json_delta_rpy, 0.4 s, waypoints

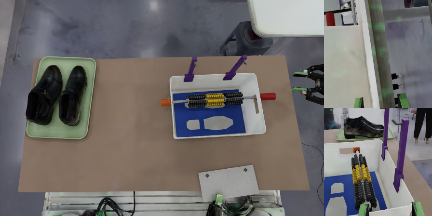R 538 -458 224, 18 97 -19, 98 -17 8, 48. L 136 -221 2, 94 -32 -12, -12 4 -99, 35. Camera 305 3 847, 23 -1 -97, -2 -100 0

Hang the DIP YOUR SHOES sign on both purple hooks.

{"right": {"position": {"x": -0.2, "y": -0.1, "z": 0.0}, "rotation": {"roll": 0.0, "pitch": 0.0, "yaw": -0.5}, "grip": 0.44}, "left": {"position": {"x": 0.1, "y": -0.4, "z": 0.2}, "rotation": {"roll": 0.1, "pitch": 0.1, "yaw": 0.0}, "grip": 0.00}}
